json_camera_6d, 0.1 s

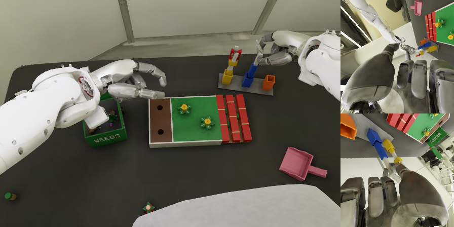R 268 -170 774, -47 26 85, -28 86 -42, 9, tips -44 -82 193, -42 -96 192, -28 -73 100, -8 -77 94, 10 -85 84. L -22 -55 599, 90 37 22, 8 -65 76, 32, tips -51 72 195, -49 113 193, -28 77 99, -7 79 94, 11 86 83. Camera 766, 0 -45 -89
{"right": {"position": [0.268, -0.170, 0.774], "rotation": [0.839, 0.433, 0.330, -0.282, 0.864, -0.416], "gripper": 0.009, "thumb": [-0.044, -0.082, 0.193], "index": [-0.042, -0.096, 0.192], "middle": [-0.028, -0.073, 0.100], "ring": [-0.008, -0.077, 0.094], "little": [0.010, -0.085, 0.084]}, "left": {"position": [-0.022, -0.055, 0.599], "rotation": [-0.421, 0.665, 0.617, 0.083, -0.649, 0.756], "gripper": 0.032, "thumb": [-0.051, 0.072, 0.195], "index": [-0.049, 0.113, 0.193], "middle": [-0.028, 0.077, 0.099], "ring": [-0.007, 0.079, 0.094], "little": [0.011, 0.086, 0.083]}}

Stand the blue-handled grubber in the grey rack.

{"right": {"position": [0.268, -0.168, 0.777], "rotation": [0.840, 0.430, 0.332, -0.279, 0.865, -0.416], "gripper": 0.000, "thumb": [-0.044, -0.082, 0.193], "index": [-0.042, -0.096, 0.192], "middle": [-0.028, -0.073, 0.100], "ring": [-0.008, -0.077, 0.094], "little": [0.010, -0.085, 0.084]}, "left": {"position": [-0.022, -0.055, 0.599], "rotation": [-0.422, 0.665, 0.616, 0.082, -0.648, 0.757], "gripper": 0.036, "thumb": [-0.051, 0.072, 0.195], "index": [-0.048, 0.112, 0.193], "middle": [-0.028, 0.077, 0.099], "ring": [-0.007, 0.079, 0.094], "little": [0.011, 0.086, 0.083]}}
